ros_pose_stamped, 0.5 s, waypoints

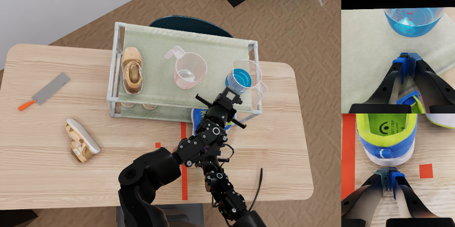R 263 -58 20, 64 -2 -77, -6 -100 -2, 0. L 388 -87 200, 70 -44 -56, -54 -84 -1, 0. Camera 155 199 864, 27 -17 -95, -2 -99 17
right_pose: {position: {x: 0.2630, y: -0.0580, z: 0.0205}, orientation: {x: 0.939, y: -0.031, z: 0.343, w: 0.001}}
right_gripper: {position: 0.0000}
left_pose: {position: {x: 0.3884, y: -0.0875, z: 0.2004}, orientation: {x: 0.847, y: -0.251, z: 0.451, w: 0.125}}
left_gripper: {position: 0.0000}

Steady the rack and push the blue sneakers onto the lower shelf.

right_pose: {position: {x: 0.3080, y: -0.0439, z: 0.0413}, orientation: {x: 0.936, y: -0.101, z: 0.337, w: 0.020}}
left_pose: {position: {x: 0.3826, y: -0.0859, z: 0.1907}, orientation: {x: 0.856, y: -0.253, z: 0.434, w: 0.124}}
